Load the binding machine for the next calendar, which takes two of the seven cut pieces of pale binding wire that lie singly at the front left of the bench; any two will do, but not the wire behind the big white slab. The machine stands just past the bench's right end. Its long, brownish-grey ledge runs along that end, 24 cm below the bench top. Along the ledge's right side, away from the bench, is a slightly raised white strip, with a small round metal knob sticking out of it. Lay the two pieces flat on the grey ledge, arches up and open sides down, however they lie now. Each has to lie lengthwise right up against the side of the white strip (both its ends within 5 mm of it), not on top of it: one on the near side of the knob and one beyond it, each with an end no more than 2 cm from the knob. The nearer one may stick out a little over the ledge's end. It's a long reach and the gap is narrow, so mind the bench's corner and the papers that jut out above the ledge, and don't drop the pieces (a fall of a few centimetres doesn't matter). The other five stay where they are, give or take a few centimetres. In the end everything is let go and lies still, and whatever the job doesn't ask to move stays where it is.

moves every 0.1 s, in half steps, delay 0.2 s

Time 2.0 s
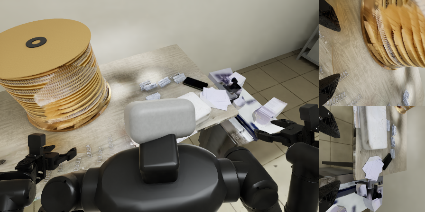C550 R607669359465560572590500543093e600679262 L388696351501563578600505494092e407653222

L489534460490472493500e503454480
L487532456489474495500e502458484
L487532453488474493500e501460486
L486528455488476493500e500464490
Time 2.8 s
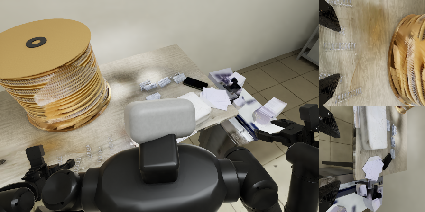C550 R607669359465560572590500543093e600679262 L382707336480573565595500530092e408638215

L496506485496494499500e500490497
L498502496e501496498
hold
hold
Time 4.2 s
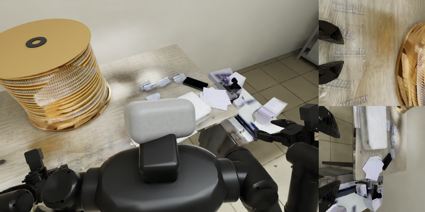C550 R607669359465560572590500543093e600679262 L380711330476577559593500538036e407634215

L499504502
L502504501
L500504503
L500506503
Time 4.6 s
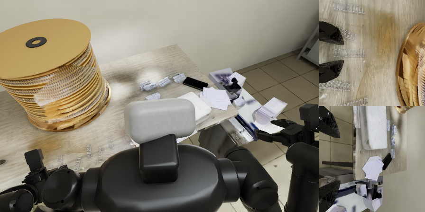C550 R607669359465560572590500543093e600679262 L379711330476577559593500538034e407635215

L500506503
L502504501
L502504501
L500504500
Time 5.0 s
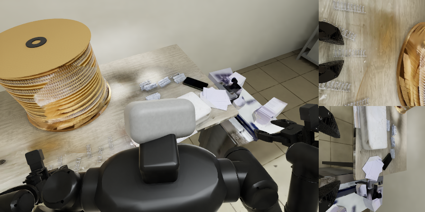C550 R607669359465560572590500543093e600679262 L379713330476577559593500538034e407635215

L500506500
L499506502
L502506501
L503506500
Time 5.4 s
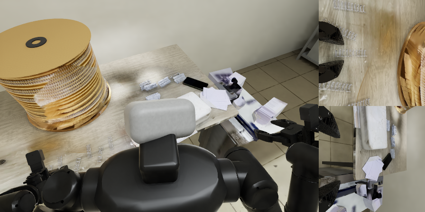C550 R607669359465560572590500543093e600679262 L379713330476577559593501537034e407635215

L500500500
hold
hold
hold
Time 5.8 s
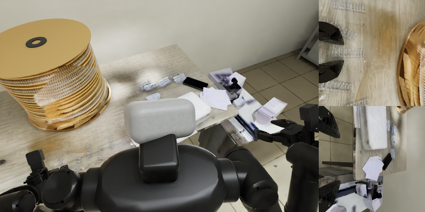C550 R607669359465560572590500543093e600679262 L379713331476576560593500538034e407636215

hold
L498498499
L500498500502500501475
L499498502502500501475
L504500501500500500481
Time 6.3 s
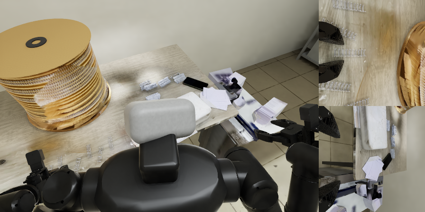C550 R607669359465560572590500543093e600679262 L379713331476577559593500537031e407636215

L504500501500500500492
L502500501500500500493
L502500501500500500493
L502486501
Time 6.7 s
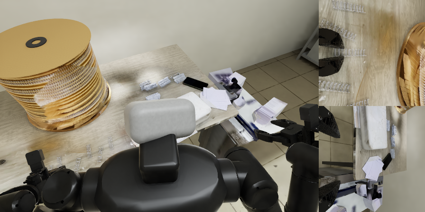C550 R607669359465560572590500543093e600679262 L379713331475576560593501538017e407635215

L500472500
L494444501
L493426500
L489422502
L489430502
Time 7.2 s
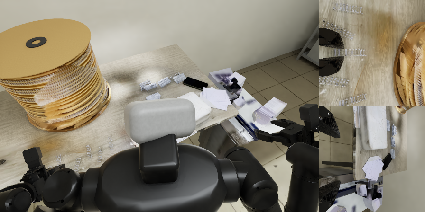C550 R607669359465560572590500543093e600679262 L381706331477577559593499538016e407633215

L490458500
L492484501
L497496500
hold
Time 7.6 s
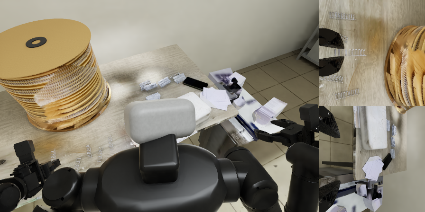C550 R607669359465560572590500543093e600679262 L379696331476577560593500538016e407627214

hold
R498500503e500502503
R489498512503494500500e500504510
R474494526507484498500e500508520
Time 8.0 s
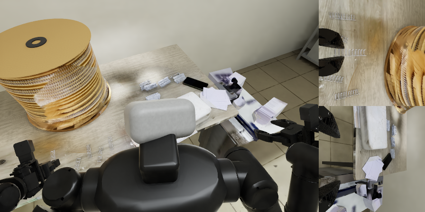C550 R607669359465560572590500543093e600679262 L379696331475576560593500538016e406627214

R464492538510478497500e501512533
R452488549514472498500e501514543
R438482558518466496500e499516552
R426474565521462495500e500514562
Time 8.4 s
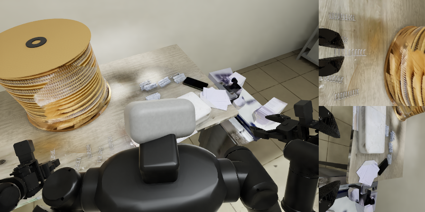C550 R602668365458557571584496553093e600680267 L379695331475576560593501538016e406627214

R412464570525458493500e501514570
R400456568530454492500e499510576
R388448565534450490500e497508582
R382442560537448490500e497502589
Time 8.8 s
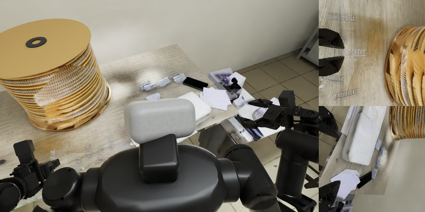C550 R589663376444549566569484571093e600683277 L379695331475576559593501538016e406627214

R373432551540446489500e499496593
R367426539543446489500e498488595
R362424526547444487500e495482595
R363424511548444488500e493476594
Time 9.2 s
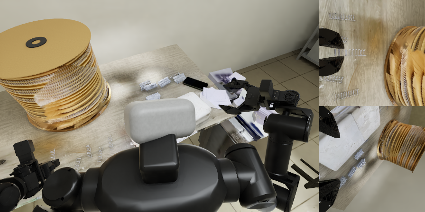C550 R561649389422537551532454583093e599683296 L379695331475576559593501538016e406627214

R366426497548446488500e494470592
R374430482548448488500e494462590
R381436470548448488500e493458584
R391444463547450490500e494452580
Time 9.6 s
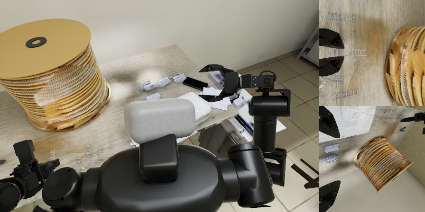C550 R534634390409531529496425566093e598678315 L379695331475576560593501538016e406627214

R401454455544452490500e494450572
R415466450541456491500e494448565
R426474449539458491500e495446558
R438482450536460492500e495446554
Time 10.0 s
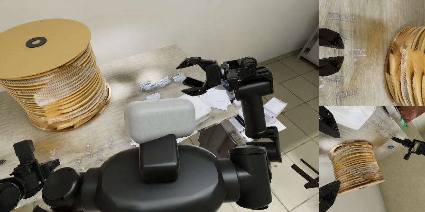C550 R512623381405531506472409531093e597669330 L379695331475576560593501538016e406627214

R451488455531464491500e496448546
R462492457528468493500e496450539
R470496463525472493500e499454532
R478502469522476494500e498460526
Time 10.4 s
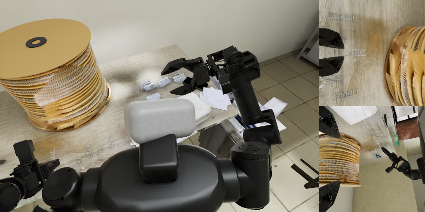C550 R501620371408537489463407498093e596659340 L379695331475576560593501538016e406627214

R484502474518480496500e499466519
R490502480512486497500e499474514
R494502488510490497500e500480510
R498502493506494499500e501488506
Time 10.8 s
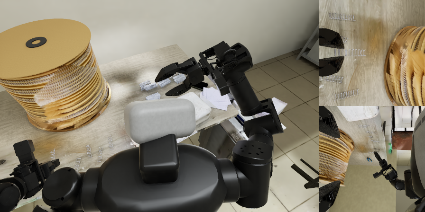C550 R497620364412542480462410478093e595652345 L379695331475576560593501538017e406627214

Re500494503
hold
hold
hold
